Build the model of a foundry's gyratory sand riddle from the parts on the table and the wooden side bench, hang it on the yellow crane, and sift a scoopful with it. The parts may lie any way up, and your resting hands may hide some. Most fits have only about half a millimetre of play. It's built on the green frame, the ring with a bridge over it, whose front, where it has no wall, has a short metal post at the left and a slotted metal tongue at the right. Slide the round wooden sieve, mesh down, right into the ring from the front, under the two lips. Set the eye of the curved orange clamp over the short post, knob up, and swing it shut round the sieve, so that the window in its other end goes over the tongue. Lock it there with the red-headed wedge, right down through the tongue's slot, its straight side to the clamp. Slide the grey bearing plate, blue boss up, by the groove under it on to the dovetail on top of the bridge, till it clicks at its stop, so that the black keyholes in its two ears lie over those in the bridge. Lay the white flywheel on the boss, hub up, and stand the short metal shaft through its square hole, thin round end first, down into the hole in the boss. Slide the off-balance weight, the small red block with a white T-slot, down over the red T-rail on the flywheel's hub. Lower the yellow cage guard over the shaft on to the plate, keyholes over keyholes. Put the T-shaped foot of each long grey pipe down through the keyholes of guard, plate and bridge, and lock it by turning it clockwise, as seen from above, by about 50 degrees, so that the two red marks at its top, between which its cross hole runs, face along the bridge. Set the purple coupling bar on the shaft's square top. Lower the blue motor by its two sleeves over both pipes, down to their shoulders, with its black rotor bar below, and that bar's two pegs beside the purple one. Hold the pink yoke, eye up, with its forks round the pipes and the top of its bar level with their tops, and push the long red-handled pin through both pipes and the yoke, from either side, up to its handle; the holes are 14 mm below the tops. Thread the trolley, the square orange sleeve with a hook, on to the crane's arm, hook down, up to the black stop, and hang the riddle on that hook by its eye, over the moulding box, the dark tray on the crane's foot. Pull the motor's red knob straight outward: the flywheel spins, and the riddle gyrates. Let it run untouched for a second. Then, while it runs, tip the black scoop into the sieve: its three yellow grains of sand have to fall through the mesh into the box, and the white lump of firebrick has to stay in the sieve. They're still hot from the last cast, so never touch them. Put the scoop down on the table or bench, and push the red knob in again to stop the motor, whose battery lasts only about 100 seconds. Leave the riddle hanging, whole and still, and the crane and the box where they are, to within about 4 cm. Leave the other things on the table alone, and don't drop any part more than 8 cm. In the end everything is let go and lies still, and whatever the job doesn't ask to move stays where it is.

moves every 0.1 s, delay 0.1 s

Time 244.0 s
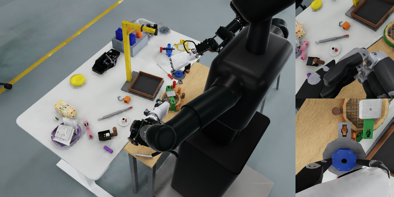C552 R546753492499600500401499487043e627681525 L506739419454572552588531535034e512656334

R490501488
R488499488
R488499488e492514493
R490500490e495514493
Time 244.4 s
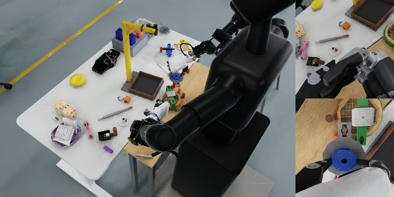C552 R542753488499600501401500487043e623684523 L506739419454572552588531535034e512656334

R495505488
R492503488499499500490
R490502487
R489502488
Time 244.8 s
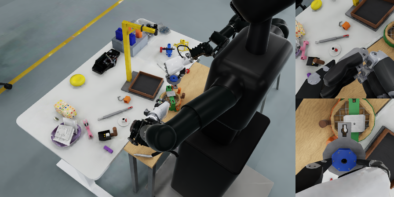C552 R539753484500600500401500486043e619688521 L506739419454572552588531535034e512656334

R489501488e492514490
R489501488e493515490
R493506486499499499490
R492503489
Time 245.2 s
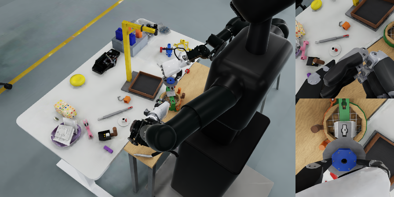C552 R534754480499600501401499486043e616692517 L506739419454572552588531535034e512656334

R491502490
R490502489
R490503488e493513488
R490503488500499500490e494514487
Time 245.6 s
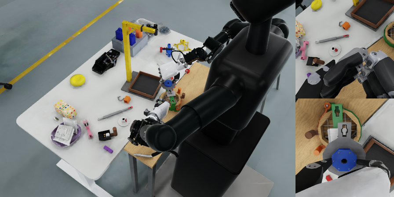C552 R530754476499600501401499485043e612694514 L506739419454572552588531535034e512656334

R493508486
R492506488
R492504490
R495502494
